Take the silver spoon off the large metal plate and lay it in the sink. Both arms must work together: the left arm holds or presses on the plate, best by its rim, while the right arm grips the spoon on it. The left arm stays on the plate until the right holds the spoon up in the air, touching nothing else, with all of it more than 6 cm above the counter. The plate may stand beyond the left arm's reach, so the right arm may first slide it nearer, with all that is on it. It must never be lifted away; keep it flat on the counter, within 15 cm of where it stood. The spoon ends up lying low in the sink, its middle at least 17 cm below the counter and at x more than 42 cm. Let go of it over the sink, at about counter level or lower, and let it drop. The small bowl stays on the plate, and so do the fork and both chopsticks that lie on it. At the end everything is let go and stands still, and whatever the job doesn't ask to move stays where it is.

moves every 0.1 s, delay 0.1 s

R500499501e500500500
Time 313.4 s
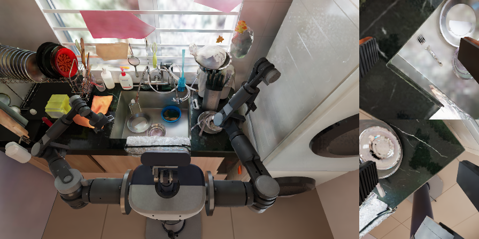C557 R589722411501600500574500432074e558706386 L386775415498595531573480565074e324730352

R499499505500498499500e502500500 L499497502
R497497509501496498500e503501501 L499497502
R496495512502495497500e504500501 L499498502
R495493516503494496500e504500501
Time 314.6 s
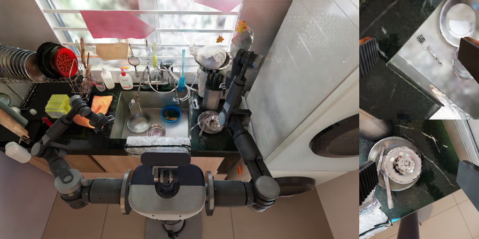C557 R574714431514598516591493458074e564704387 L386775415498595531573480565074e324730352

R479505509497489496500e512497502
R480508505496490497500e513497502
R482512501494491497500e514498502
R483515497493492497500e514498502
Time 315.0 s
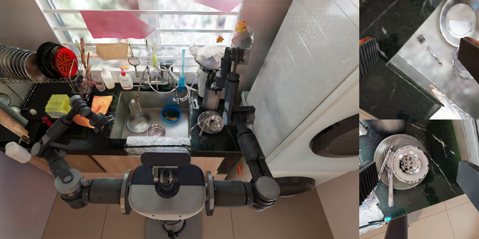C557 R564716434517598513595487473074e569703388 L386775415498595531573480565074e324730352

R486517494492493497500e514498502
R490518491491494498500e514498502
R492519488490495498500e514497501
R494519487489497499500e513497501
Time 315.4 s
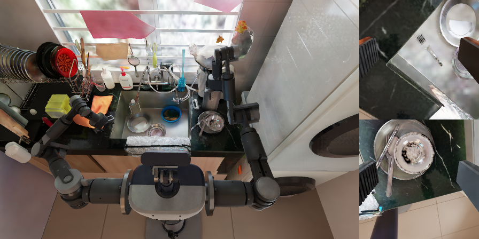C557 R558723431519598504597482483074e574702388 L386775415498595531573480565074e324730352

R497518485489499499500e513497501
R499516484489499500500e513498501
R502515485490500500500e512498501
R502513485490501500500e511498501
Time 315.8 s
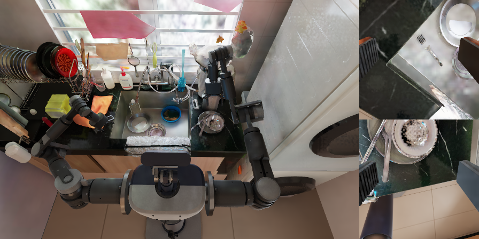C557 R556730424519598490597480487074e579701389 L386775415498595531573480565074e324730352

R503511486490501500500e510497500
R503509487491502500500e509498500
R504507489493502500500e508499500
R503506490494502500500e507500500
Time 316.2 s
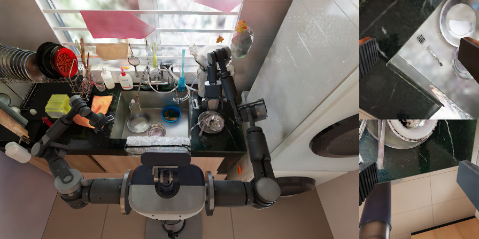C557 R556734419518596477597479488074e582700389 L386775415498595531573480565074e324730352

R503504493495502500500e506500500
R502503496e504500500
R501502498e503501500
R502501499
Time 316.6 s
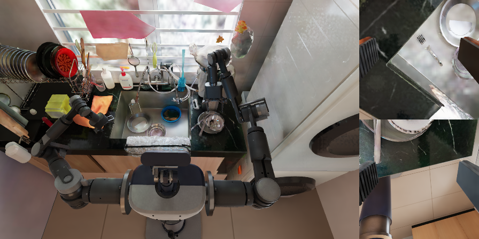C557 R557734417518595474597478487074e584699389 L386775415498595531573480565074e324730352

hold
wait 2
R499501500e501500500
R497503503501498500500e502499500
R495505506503497500500e503498500
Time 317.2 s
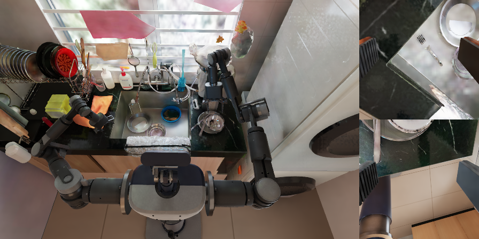C557 R556735418518595474597478488074e584699389 L386775415498595531573480565074e324730352

R493507508505496500500e505496499
R491510510505495500500e506495499
R489512511505494500500e506492499
R487514509505494500500e507491498
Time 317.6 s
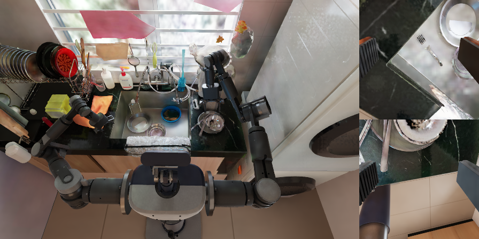C557 R552739422519597483598480494074e586697388 L386775415498595531573480565074e324730352

R486517507505495500500e509490498
R488520506504495500500e510488498
R488522503502496502500e511487497
R489523500501498502500e512486497
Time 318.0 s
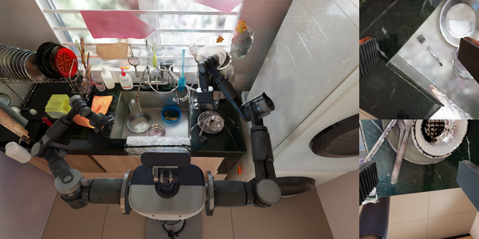C557 R545748424517598489599483500074e590692387 L386775415498595531573480565074e324730352

R492525497500500502500e513484496
R496526494499502502500e514484496
R497525492498504503500e514483495
R501524492498507503500e513482495
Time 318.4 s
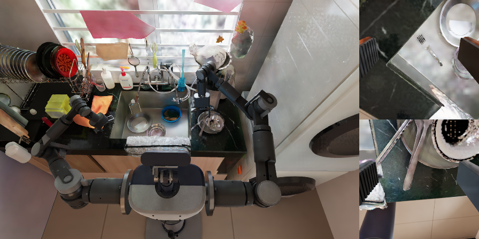C557 R540759421511599487599489499074e595686386 L386775415498595531573480565074e324730352

R505521493497509503500e513482494
R507519495497510503500e511482494
R507517497497512503500e510482494
R508514498497513503500e509483494
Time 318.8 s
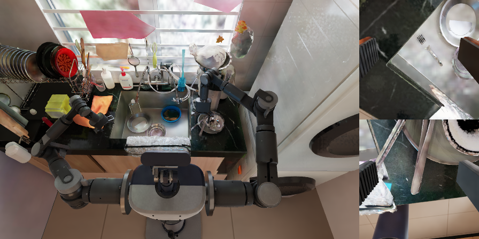C557 R540768418502598481599495485074e601679383 L386775415498595531573480565074e324730352

R509511501498513502500e509484494
R510508504499513502500e508485494
R508506505499512502500e507487494
R509504506500510501500e506490495
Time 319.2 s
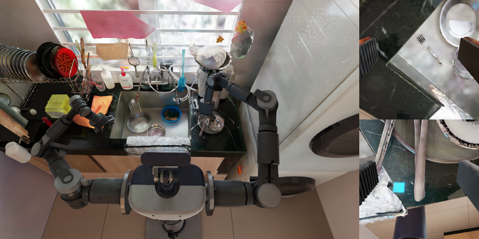C557 R543772418494597478594498467074e604673381 L386775415498595531573480565074e324730352

R506503505500507501500e505492496
R504501503500504501500e503495498
R503501502e502498499
R501500501
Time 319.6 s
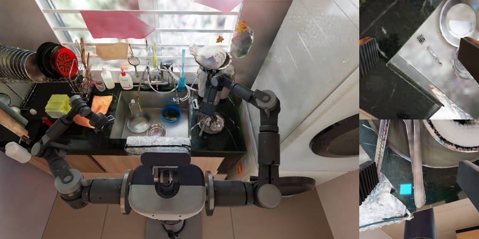C557 R545773420491597479592500460074e605671380 L386775415498595531573480565074e324730352

hold
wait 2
L507502501499502499500e502500503
L525506505497506496500e509501510
L550510511495511492500e518502521
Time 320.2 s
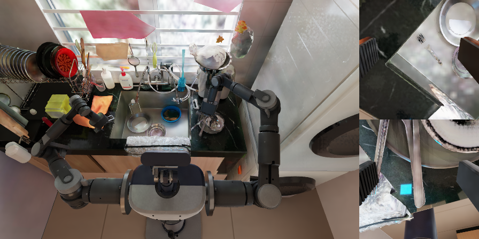C557 R545773420491597479592500460074e605671380 L389776416502596530574479563074e327730355

L574513514493515489500e528502530
L593514514492518486500e538502537
L609512514492520483500e546501540
L620509513493519482500e555499541
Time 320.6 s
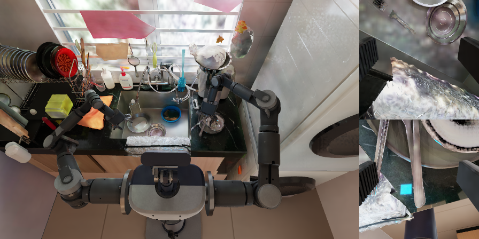C557 R545773420491597479592500460074e605671380 L428782421529595515583468545074e341731368

L626505515495517482500e563497541
L628501515497515482500e570495537
L628498517498512482500e575493532
L621498520501509485500e577492526
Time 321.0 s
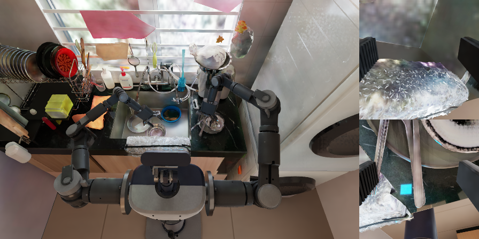C557 R545773420491597479592500460074e605671380 L481782428557583500579446529074e368729382

L611496523505506487500e576490518
L601494524507503489500e571490511
L586493525508501491500e565490505
L573492525510499493500e558491501
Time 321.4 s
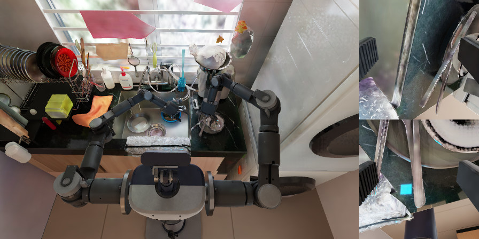C557 R545773420491597479592500460074e605671380 L524779440571570505568430519074e396726388

L558491522509498495500e547492498
L540492514507500497500e535494497
L523495509504500498500e520496498
L510498503e507498499
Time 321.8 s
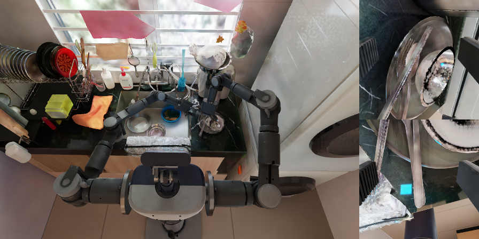C557 R545773420491597479592500460074e605671380 L542776447575565513564424513074e411723387

hold
hold
hold
hold
R501501500500500500460 L500500499501500500460
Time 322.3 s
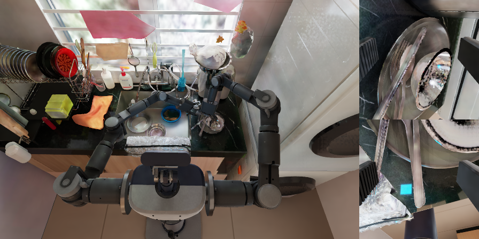C557 R545773420491597479592500460074e605671380 L543776448575565513564424513074e413723387

R501501501500499500460 L500500499501499500460
R501502501500499500460 L499501499500499500460
R500502500500499500472 L499500500500500500460
R501501501500499499491 L499500500500500500476
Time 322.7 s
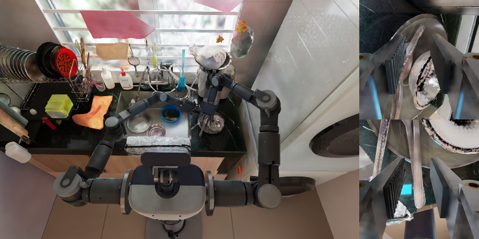C557 R545773420491597479592500461018e605671380 L544775447575564514563424512008e412722387

R501502501 L500501500500500500492
R501502501500499500500 L500502499
hold
R500502501 L499501500
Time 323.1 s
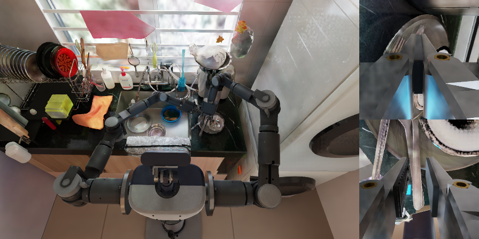C557 R545773420491597479592500461017e605671380 L544775447575564514563423512000e412722387

R501502501500499500500 L499502500
R501502501 Le497495501
Le497494501
R500502500 L498502501
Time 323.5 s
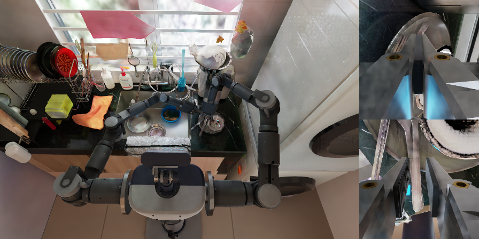C557 R545774421491597479592500462017e605672380 L543777446575565513564424512000e412722387

R500503499 L499502500
R500502499
R500502499 L499502500
R500503500 L499503500
hold
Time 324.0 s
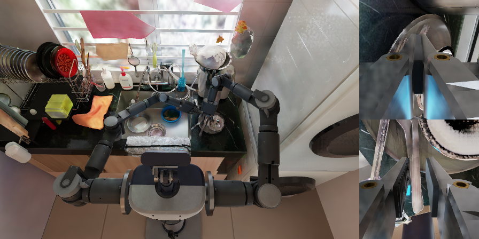C557 R545775421492597479592500462017e605672381 L543777446575565514564424512000e412722387

R500502499 L500502500
R500502499 L500502500
L500502500
R500502500 L500502500
